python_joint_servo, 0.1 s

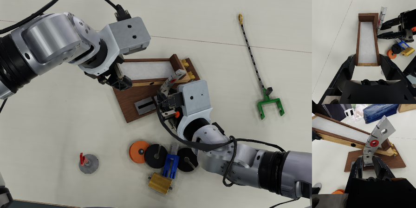R joints -64 -54 94 -17 89 -19 -30, 317 -10 57, 73 55 -41, 49 -84 -25, 22. L joints -99 54 -74 5 -73 70 -27, 319 71 128, 18 -31 -93, -87 -50 0, 52. Camera 59 -22 681, 35 4 -94, 12 -99 0
right.servo_j([-1.112, -0.936, 1.640, -0.293, 1.545, -0.327, -0.520])
right.gripper.move(0.022)
left.servo_j([-1.727, 0.938, -1.285, 0.088, -1.277, 1.229, -0.476])
left.gripper.move(0.052)

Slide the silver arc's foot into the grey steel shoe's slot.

right.servo_j([-1.103, -0.923, 1.646, -0.298, 1.536, -0.330, -0.543])
right.gripper.move(0.012)
left.gripper.move(0.041)
